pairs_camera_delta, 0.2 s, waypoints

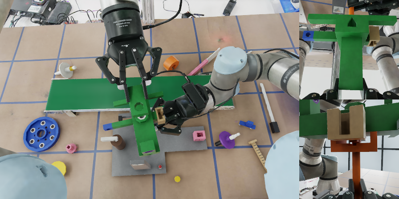R -10 80 564, -88 40 -24, -46 -82 34, 12. L -27 -9 404, 18 98 9, 98 -18 6, 33. Camera 807, -5 -40 -91

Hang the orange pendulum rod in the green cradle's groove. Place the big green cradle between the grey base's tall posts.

R: position x=+0 y=-2 z=+3 rotation rx=+0.4 ry=-0.1 rz=+0.0 grip=-12 | L: position x=+0 y=+0 z=+0 grip=-33
